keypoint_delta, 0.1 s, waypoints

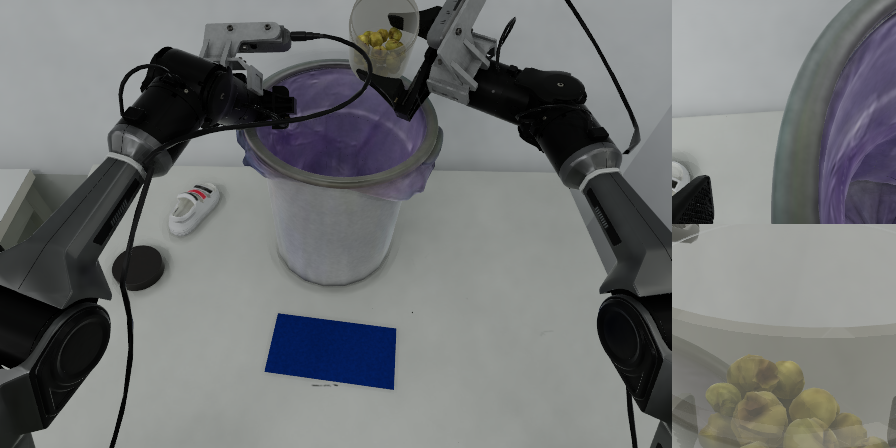R 67 317 551, -81 4 59, 48 -53 69, 80. L -111 414 542, 11 69 71, 99 -8 -8, 77. Camera 690, 1 77 63, 100 -2 0

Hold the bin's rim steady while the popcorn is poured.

R508477503527460546497504482 L501496500497496504507496504
